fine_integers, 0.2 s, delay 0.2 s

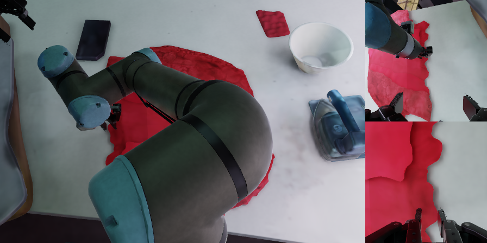R 419 262 35, 3 -16 -99, -19 97 -16, 26. L 520 449 295, -13 -48 -87, -12 87 -47, 88. Camera 0 -6 867, 48 5 -88, 9 -100 0
41863,26174,3507,-3020,31010,-2484,2632,51987,44912,29536,1316,-28929,7404,8755

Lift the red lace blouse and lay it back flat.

41849,25910,3020,-3043,31031,-2530,2572,51980,44892,29526,1335,-28936,7396,8756
